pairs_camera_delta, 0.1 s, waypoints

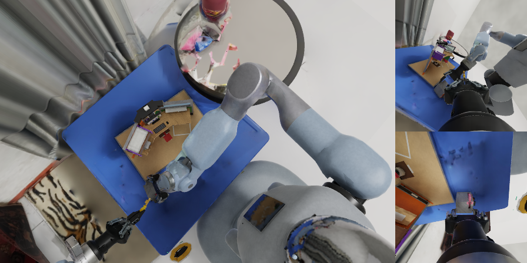R -182 232 1208, -45 33 83, 41 90 -14, 64. L -182 262 1028, 69 -52 50, 70 34 -62, 5. Camera 1304, 0 -15 -99

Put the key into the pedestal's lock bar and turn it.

R: position x=+1 y=+0 z=+0 rotation rx=-0.1 ry=+0.2 rz=+0.0 grip=-41 | L: position x=+40 y=+24 z=+27 rotation rx=-1.4 ry=+9.1 rz=-10.1 grip=-5
